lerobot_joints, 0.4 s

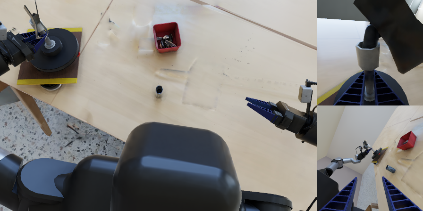R joints 3 -50 -14 -88 -141 85 -127, 307 -241 220, 33 94 3, 52 -16 -84, 55. L joints -53 89 -101 -62 -129 64 -141, 462 437 164, 79 -57 -23, -55 -82 15, 18. Camera 92 -1 983, 21 3 -98, 14 -99 0
{"right_j1.pos": 2.8, "right_j2.pos": -49.8, "right_j3.pos": -13.6, "right_j4.pos": -88.2, "right_j5.pos": -141.5, "right_j6.pos": 85.4, "right_j7.pos": -126.5, "right_grip.pos": 54, "left_j1.pos": -52.7, "left_j2.pos": 88.7, "left_j3.pos": -101.3, "left_j4.pos": -62.3, "left_j5.pos": -129.4, "left_j6.pos": 63.9, "left_j7.pos": -141.5, "left_grip.pos": 17}

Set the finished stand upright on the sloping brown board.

{"right_j1.pos": 2.8, "right_j2.pos": -49.8, "right_j3.pos": -13.6, "right_j4.pos": -88.2, "right_j5.pos": -141.5, "right_j6.pos": 85.4, "right_j7.pos": -126.5, "right_grip.pos": 54, "left_j1.pos": -51.9, "left_j2.pos": 86.8, "left_j3.pos": -101.0, "left_j4.pos": -57.8, "left_j5.pos": -127.8, "left_j6.pos": 64.1, "left_j7.pos": -142.5, "left_grip.pos": 0}
